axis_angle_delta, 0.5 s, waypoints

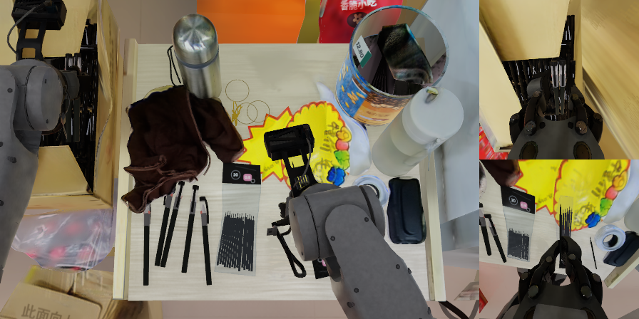R 366 -49 53, 26 6 -96, 23 -97 0, 2. L 557 318 100, 44 -1 -90, -2 -100 0, 27. Camera 226 52 977, 22 0 -98, 0 -100 0

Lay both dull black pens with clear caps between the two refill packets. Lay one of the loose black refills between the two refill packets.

right position: -0.1 0.0 0.0; rotation: -0.50 0.61 -0.62 0.2; gripper: 0.0
left position: 1.5 0.4 3.6; rotation: 0.24 -0.84 0.48 0.7; gripper: 0.0
